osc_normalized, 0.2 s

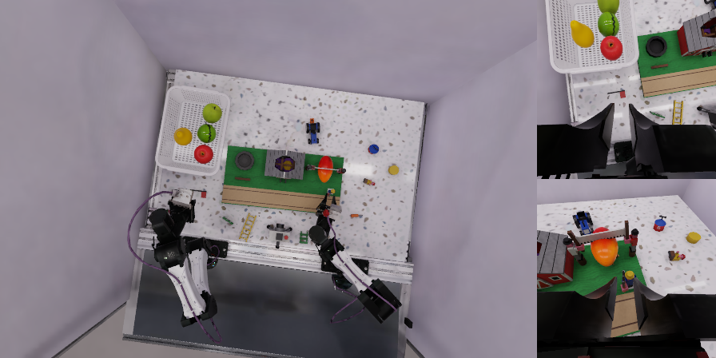R 281 -188 103, 96 -19 -21, -19 -98 3, 25. L 205 337 238, 75 -10 -65, -13 -99 0, 25. Camera 274 52 1429, 4 1 -100, 13 -99 -1

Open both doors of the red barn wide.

[-0.066, 0.006, 0.048, 0.004, -0.002, -0.005, 0.42, 0.000, 0.000, 0.000, 0.000, 0.000, 0.000, 0.43]
